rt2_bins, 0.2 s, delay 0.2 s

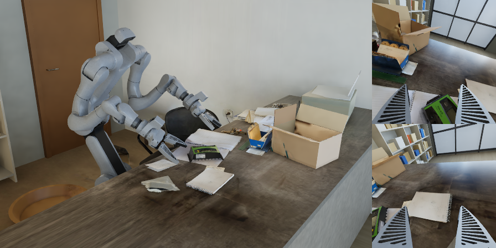R 441 -257 157, 81 16 -56, 4 -97 -22, 119. L 506 129 167, 80 -16 -57, -6 -98 20, 119. Camera 987 -1664 856, -33 88 -34, 94 35 0

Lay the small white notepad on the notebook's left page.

0 134 129 122 135 136 110 3 137 86 120 121 137 120 2
